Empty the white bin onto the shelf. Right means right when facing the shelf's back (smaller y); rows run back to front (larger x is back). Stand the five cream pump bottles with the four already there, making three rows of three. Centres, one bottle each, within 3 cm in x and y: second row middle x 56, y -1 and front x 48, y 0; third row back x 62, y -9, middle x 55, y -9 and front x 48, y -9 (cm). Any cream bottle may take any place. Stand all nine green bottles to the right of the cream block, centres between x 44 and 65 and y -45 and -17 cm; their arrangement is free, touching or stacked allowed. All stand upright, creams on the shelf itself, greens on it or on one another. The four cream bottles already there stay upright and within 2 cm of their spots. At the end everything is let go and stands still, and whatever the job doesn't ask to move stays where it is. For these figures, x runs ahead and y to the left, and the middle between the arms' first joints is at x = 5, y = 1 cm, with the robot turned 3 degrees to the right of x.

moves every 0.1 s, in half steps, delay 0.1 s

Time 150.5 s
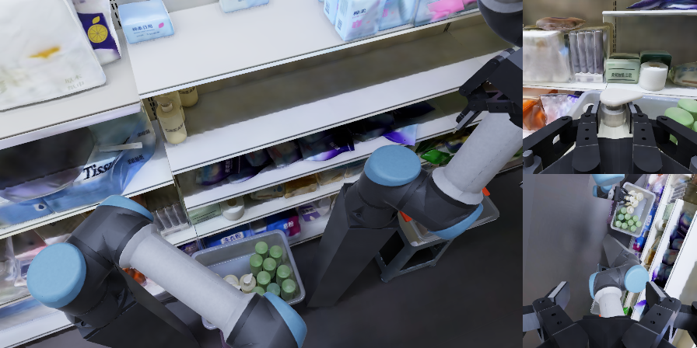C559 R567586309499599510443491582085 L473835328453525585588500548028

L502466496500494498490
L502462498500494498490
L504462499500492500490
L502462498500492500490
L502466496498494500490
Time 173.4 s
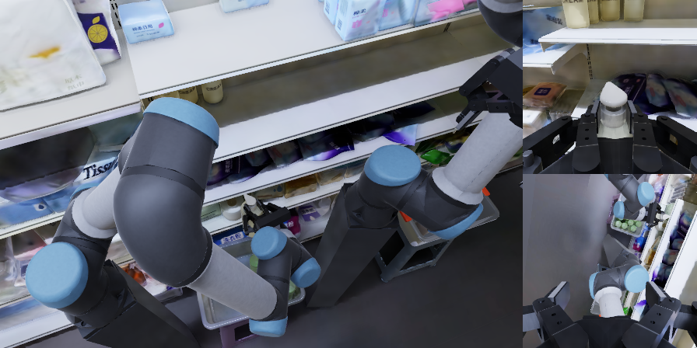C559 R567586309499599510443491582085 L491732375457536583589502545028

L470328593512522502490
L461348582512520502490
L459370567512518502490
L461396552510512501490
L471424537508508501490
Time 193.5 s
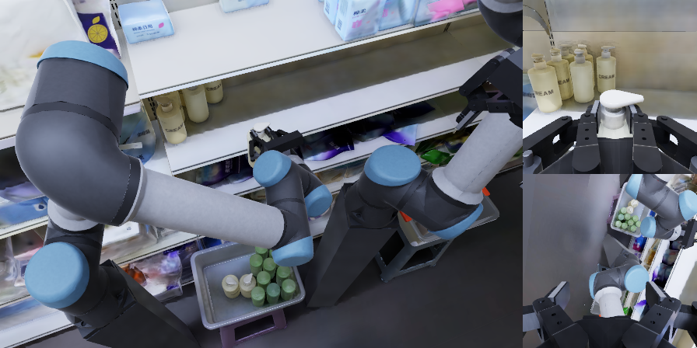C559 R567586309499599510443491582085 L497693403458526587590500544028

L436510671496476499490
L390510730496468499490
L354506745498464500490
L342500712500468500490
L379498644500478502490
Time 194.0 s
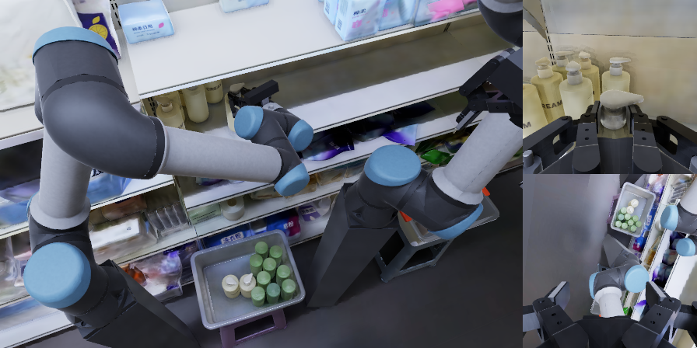C559 R567586309499599510443491582085 L472694449439528574577500564028

L439500565500490502490
L488502517
L504504501
L504502501
L504504501
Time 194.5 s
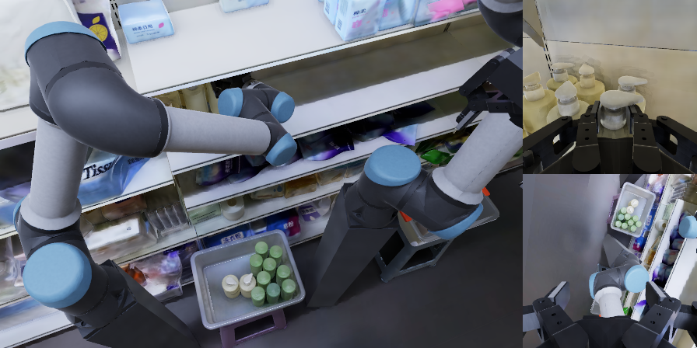C559 R567586309499599510443491582085 L465694457435528571574501567028

L504502501
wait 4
L500512500
L500522500
L500524500
L498518500
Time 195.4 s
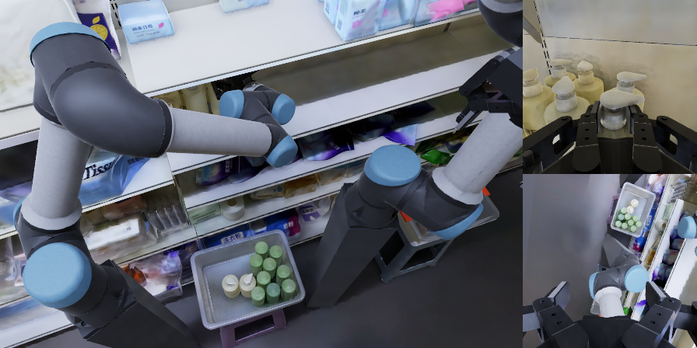C559 R567586309499599510443491582085 L465696458436528571574501567028

L498512500
L496510499
L496506499500500500540
L496506498498500500540
L496506498498500500540
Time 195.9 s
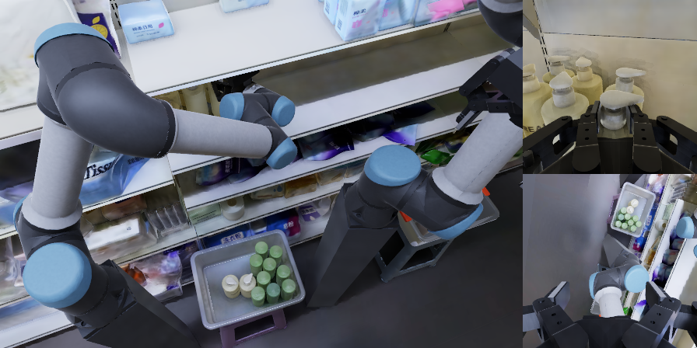C559 R567586309499599510443491582085 L465697458436528571574500567038

L496506498498500502532
L496504498500500502520
L496500498500500502508
L503498492
L510496487
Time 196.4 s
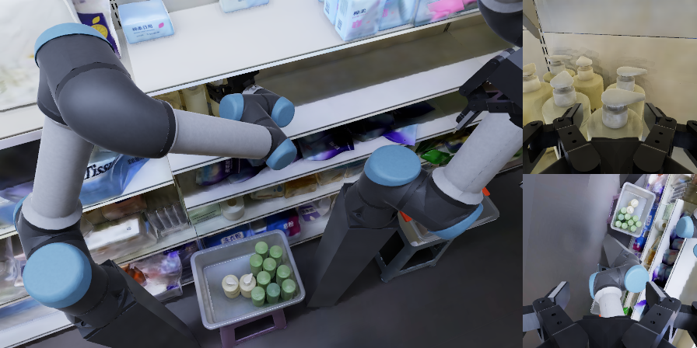C559 R567586309499599510443491582085 L465698457436528571574501567070

L516496484
L516494484
L516494484
L514494484
L516494486
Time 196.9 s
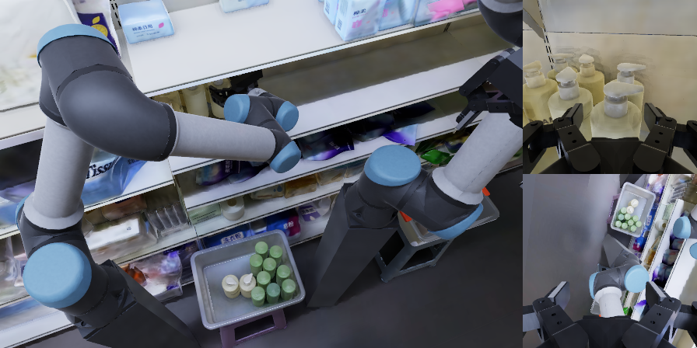C559 R567586309499599510443491582085 L468698454436527571575502567070

L514494488
L513494490
L509494493
L511486491
L513478490
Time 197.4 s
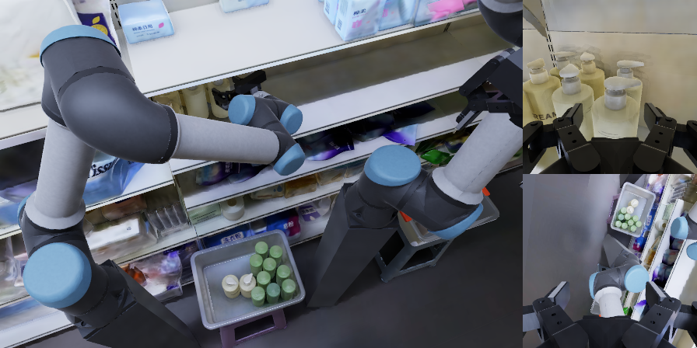C559 R567586309499599510443491582085 L470698451435527571575502567070

L516472486
L516472486
L511480491
L506486497
L502492500
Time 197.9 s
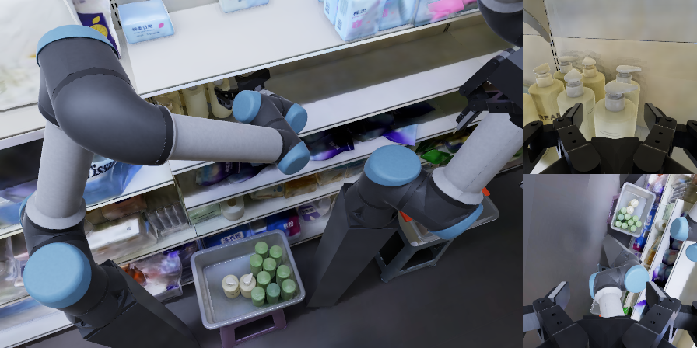C559 R567586309499599510443491582085 L472694449436527571575502567070

L502494500
L502494500
L502494500
L500496500
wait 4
L534502458498506498500
L598508363498516498500
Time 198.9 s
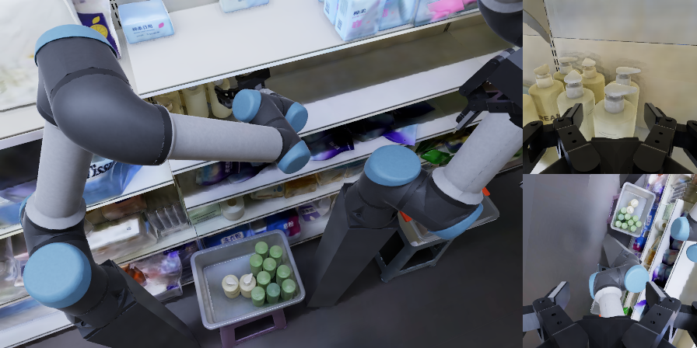C559 R567586309499599510443491582085 L474693448436528572575501566070

L639510278500526498500
L614506289502524500500
L551502386502512500500
L510500469
hold
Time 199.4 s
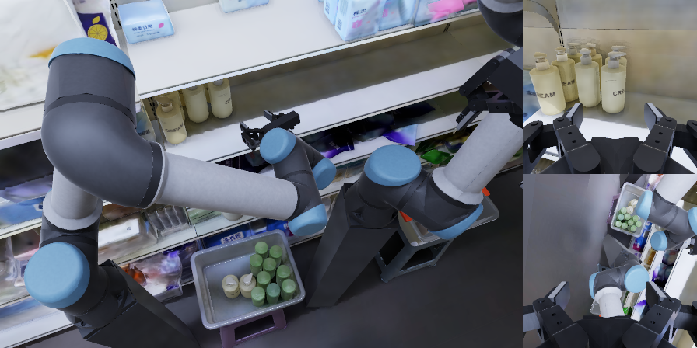C559 R567586309499599510443491582085 L493694414446528579583500556070

hold
hold
L507512493500502500500
L530540474500506500500
L562584441500510500500
L591630407498516500500
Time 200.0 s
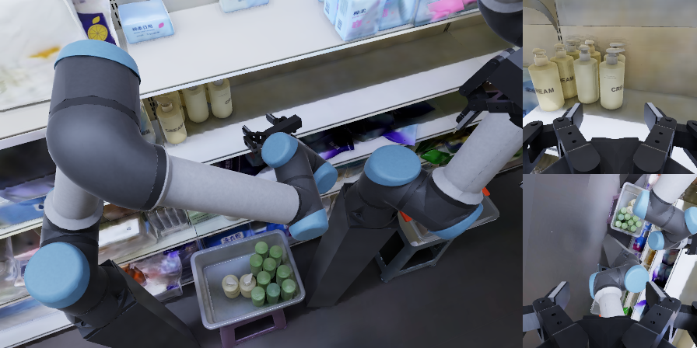C559 R567586309499599510443491582085 L498700410449529581585500553070

L605672370498522500500
L603704338498526500500
L589734308498530502500
L549658369498520502500
L528670358500522502500
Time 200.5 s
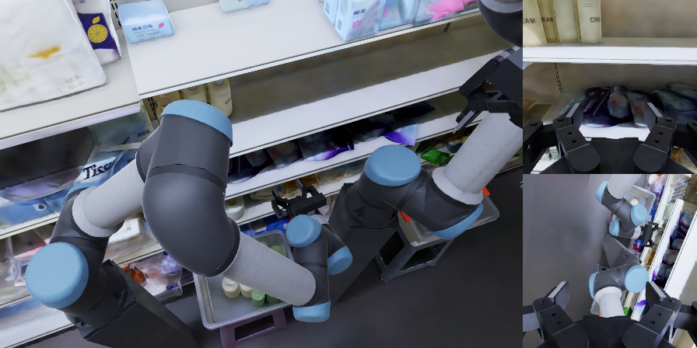C559 R567586309499599510443491582085 L519744375466530589593501536070

L507700336500524500500
L502678355500522502500
L473676362500522502500
L442696354500528500500
L445672374500524500500
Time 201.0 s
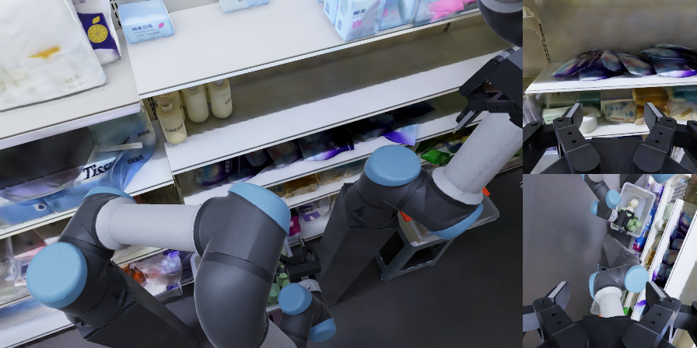C559 R567586309499599510443491582085 L517784342482530594598501518070

L424660398500524500500
L397672408502526502500
L349720400504538502500
L344688446504536501500
L348658487504534499500
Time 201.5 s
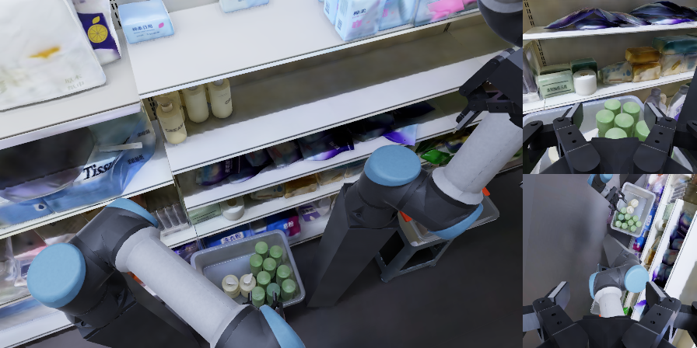C559 R567586309499599510443491582085 L492825321505529595600501494070

L365628519504530499500
L384600544504526499500
L408574557504522501500
L430552560504518501500
L453532550504514501500
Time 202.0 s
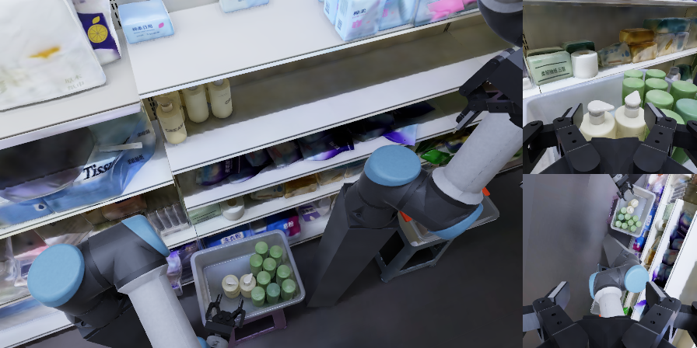C559 R567586309499599510443491582085 L468848328525527593597500474070

L471516535502510498500
L488506519
L495500509
L497498506
L498498504
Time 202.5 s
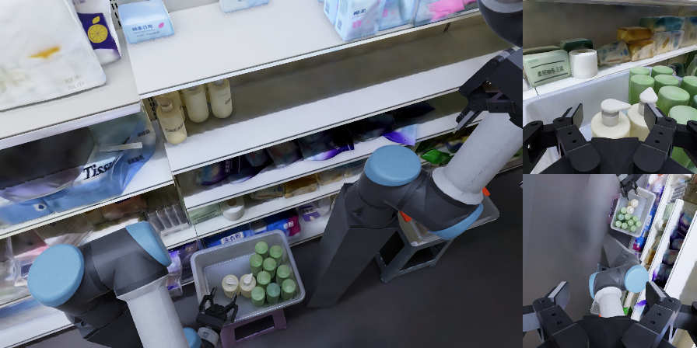C559 R567586309499599510443491582085 L464850332529526592595500470070

L498500504
L498500504
hold
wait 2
L501510506500500500484
L503520510500500500484
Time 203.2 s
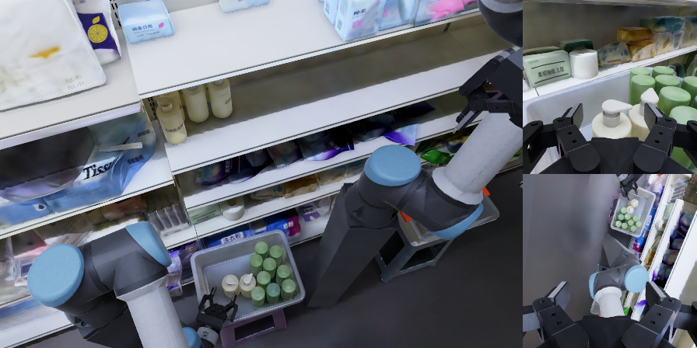C559 R567586309499599510443491582085 L464850333529526592595500470068

L502526512500500500486
L503528510
L503528510
L505528511
L504524513
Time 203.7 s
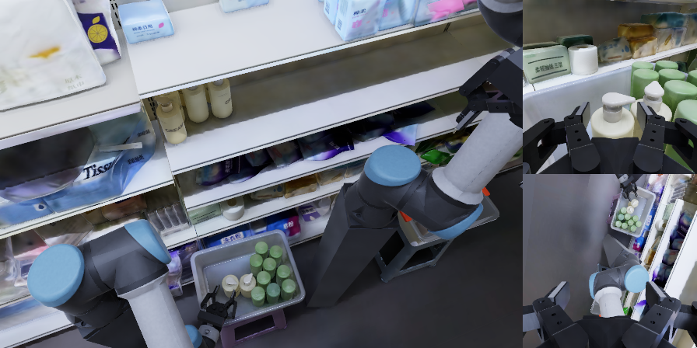C559 R567586309499599510443491582085 L465856336529526592595500470054

L506524515
L506520517
L508518517
L508512517
L508512519
